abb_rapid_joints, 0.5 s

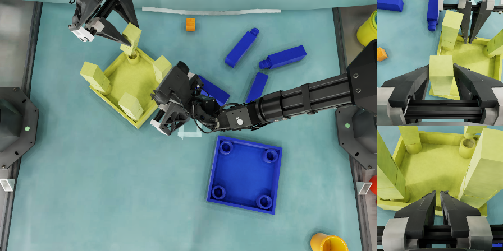R joints 2 32 18 69 -30 -46, 83 80 39, 45 70 -55, 84 -54 0, 4. L joints 50 3 28 -49 60 105, 187 130 145, -33 -58 -74, -87 49 1, 30. Camera -131 7 668, 21 -1 -98, 0 -100 1
T_ROB_R: MoveAbsJ [1.6,31.9,18.4,69.2,-29.8,-45.6], vmax, fine, tool0;
T_ROB_R: g_MoveTo 4.4;
T_ROB_L: MoveAbsJ [49.8,3.5,27.9,-49.0,60.5,105.0], vmax, fine, tool0;
T_ROB_L: g_MoveTo 30.3;

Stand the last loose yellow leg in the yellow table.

T_ROB_R: MoveAbsJ [1.4,32.4,18.8,69.8,-29.6,-46.4], vmax, fine, tool0;
T_ROB_L: MoveAbsJ [48.9,5.2,28.9,-50.5,57.9,107.2], vmax, fine, tool0;
T_ROB_L: g_MoveTo 16.7;
